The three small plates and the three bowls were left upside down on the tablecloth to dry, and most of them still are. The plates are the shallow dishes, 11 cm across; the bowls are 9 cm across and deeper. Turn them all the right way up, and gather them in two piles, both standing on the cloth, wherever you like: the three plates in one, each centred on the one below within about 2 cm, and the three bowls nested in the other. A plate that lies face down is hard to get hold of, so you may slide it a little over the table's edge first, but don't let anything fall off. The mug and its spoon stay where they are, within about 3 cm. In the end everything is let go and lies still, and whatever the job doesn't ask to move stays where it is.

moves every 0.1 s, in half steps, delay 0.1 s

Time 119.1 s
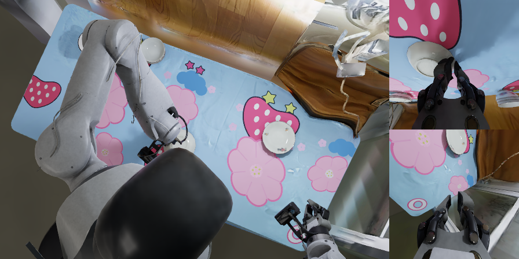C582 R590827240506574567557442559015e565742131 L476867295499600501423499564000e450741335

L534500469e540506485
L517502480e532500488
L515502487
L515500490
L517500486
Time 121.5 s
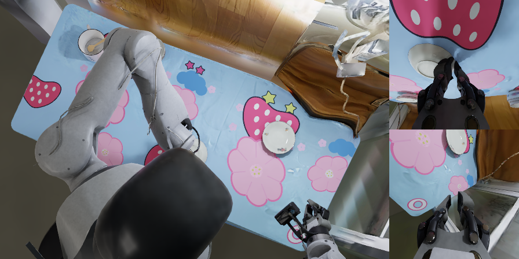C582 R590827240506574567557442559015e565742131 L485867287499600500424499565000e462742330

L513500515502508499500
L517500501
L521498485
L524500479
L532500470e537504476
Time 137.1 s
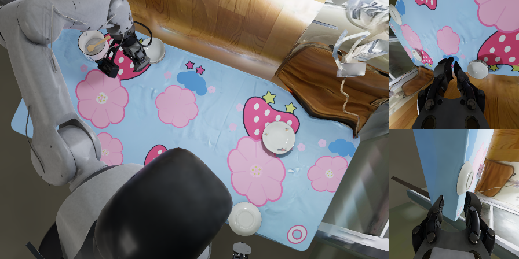C582 R540865203515549586509413548049e571766148 L457826345525587458432547557000e411708332

R499504508
R500504516
R500504518e494502490
R499502517e493500485
R503502503
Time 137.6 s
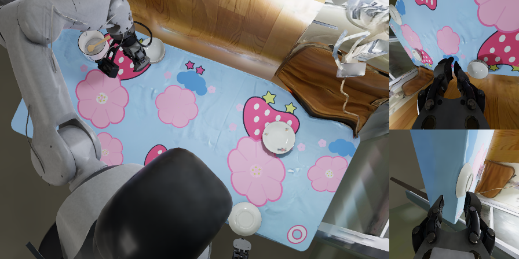C582 R541866207515549586509413548049e570767148 L457826345525587458432547557000e411708332

hold
hold
hold
R500500513
R504500526
R502498524
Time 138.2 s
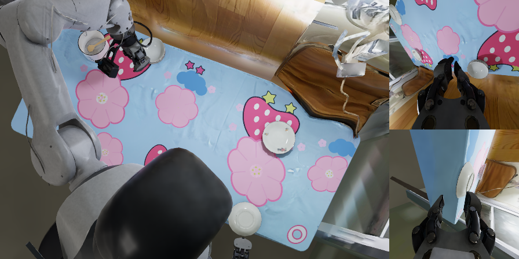C582 R542867208515550585509413549049e570767147 L457826345525587458432547557000e411708332

R501498526
R502498524e496500493
R502496527e494500490
R503498510
R498502507
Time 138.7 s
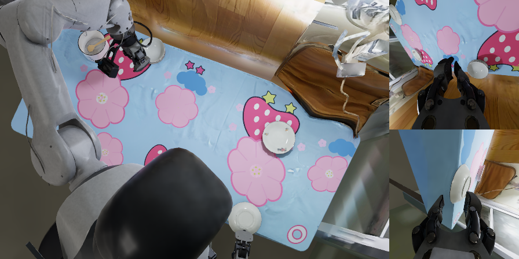C582 R542866213515549586509413548049e570767147 L457826345525587458432547557000e411708332

R498506510
R499508514
R502508514
R499506514e493508495
R498504510e494504492
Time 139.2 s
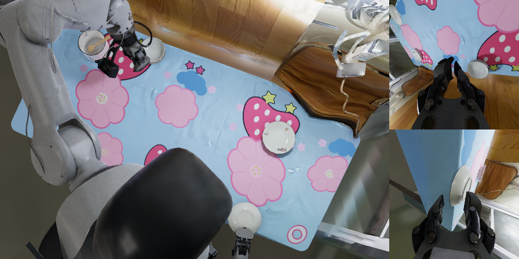C582 R543868216515549586509413548049e570768148 L457826345525587458432547557000e411708332

hold
hold
hold
hold
R502500499500500500460
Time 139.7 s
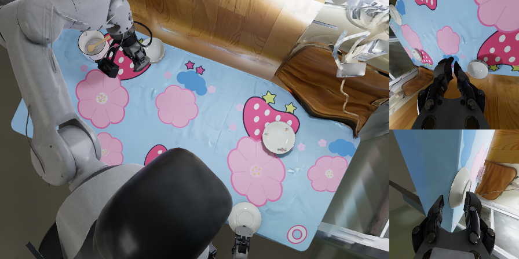C582 R542868217515549586509413548049e569768147 L457826345525587458432547557000e411708332

R500500500500500500460
R502506496499500498463
R500508494496500498466
R499508493496500498466
R499508493497500500466
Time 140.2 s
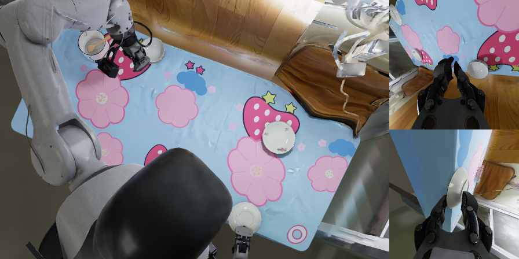C582 R543867217515547587509412546034e569768147 L457826345525587458432547557000e411708332

R499492493
R501478492
R501446502
R505424512499500498469
R509416529500500500472
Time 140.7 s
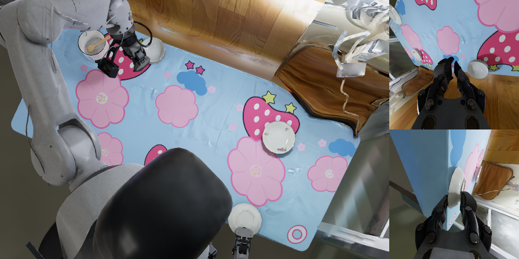C582 R542860217514549586509413548025e569762143 L457826345525587458432547557000e411708332

R514420541500502500478
R518428553502504499483
R518434558502502499490
R513436565503500500495e490482482
R515432574504500499495
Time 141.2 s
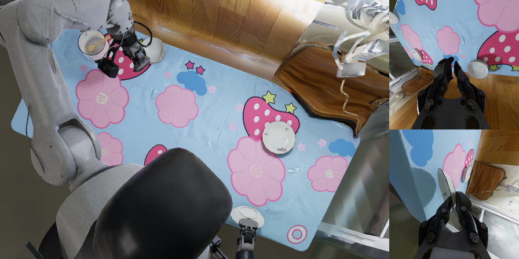C582 R545843228514550585509414550005e567751134 L457826345525587458432547557000e411708332

R508458543504502499495
R503480519
R500496503
R497498503
R497498503
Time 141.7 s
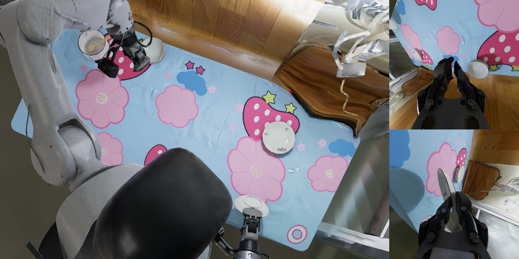C582 R546837235515549586509413548005e567750133 L457826345525587458432547557000e411708332

R497498503
R497498503
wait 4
R500500500507522542495
R500500500515546582495
R503498500517552591495
R503498500515552589495
R504498499517552591495
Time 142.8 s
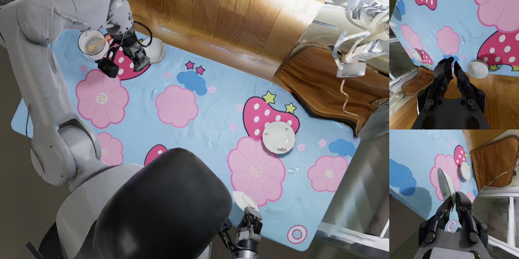C582 R546837236515549586567432528005e567750133 L457826345525587458432547557000e411708332

R503496500516554594495
R506498500518558598495
R506496500519560602495
R506496500518562605495
R507496499518564605495
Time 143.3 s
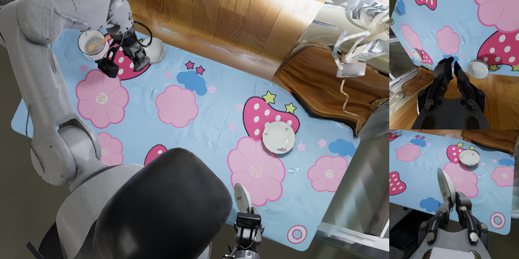C582 R545837236513550586598505482005e566750133 L457826345525587458432547557000e411708332

R518498521512550573495
R528504542505530537495
R528502558505520525495
R529504559505518522495e510532528
R529502559504516520495e509532526
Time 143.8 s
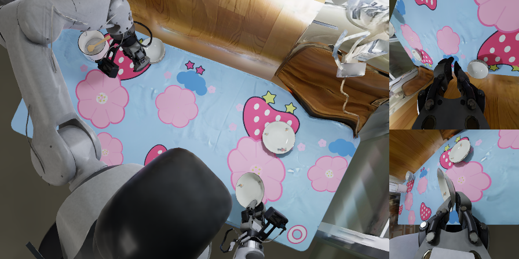C582 R551838243518552584571552453005e568754137 L457826345525587458432547557000e411708332

R525508555502518521495
R527508556503518519495
R527506556503516519495
R529506556503516519495
R531504558503516519495
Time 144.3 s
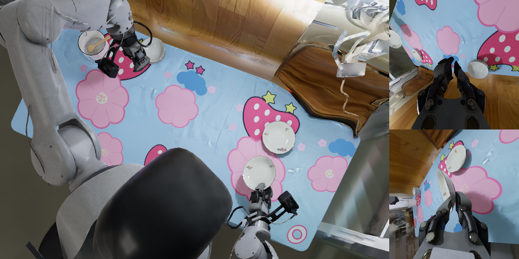C582 R558842257521556580549565442005e571762146 L457826345525587458432547557000e411708332

R529506559504516520495
R529506559504518520495
R531508558502518521495
R529508559502518521495
R531510558502520521495e496536535
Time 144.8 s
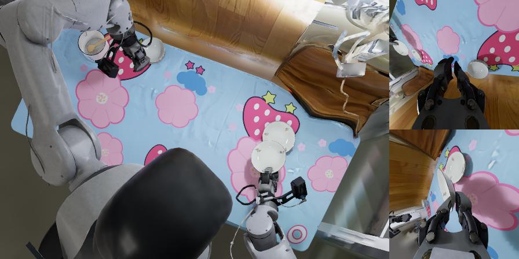C582 R564845269522559577527572437005e573767155 L457826345525587458432547557000e411708332

R528510555504522523495e492536533
R516508531503514516495
R513508528502512514495
R516512528501514517495
R514506522502510512495
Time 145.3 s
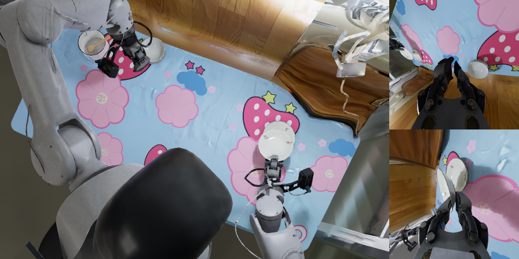C582 R568848279522563575505576435005e572773162 L457826345525587458432547557000e411708332

R511506519502510512495
R513510518502514514495
R513508518500512513495
R509504513501508507495
R508504509501508507495
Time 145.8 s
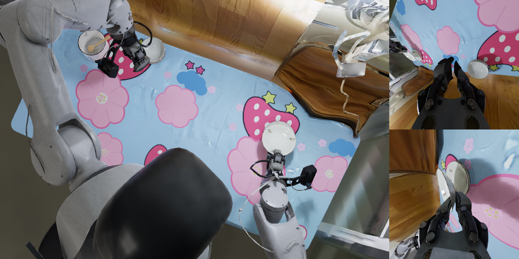C582 R570850283522565573491576435005e571776166 L457826345525587458432547557000e411708332

R506510508502508509495
R509512508502508509495
R508512506499508508495
R506508508501508507495
R507502505
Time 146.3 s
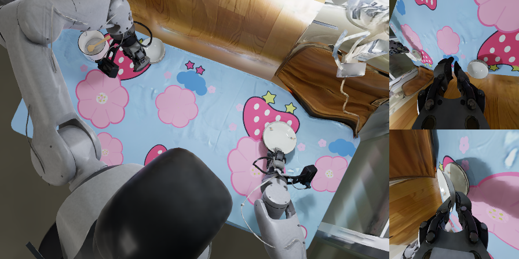C582 R571853285521566572481575437005e571778168 L457826345525587458432547557000e411708332

R506500500
R506498500
R506498500
R506498500
R506498500
hold
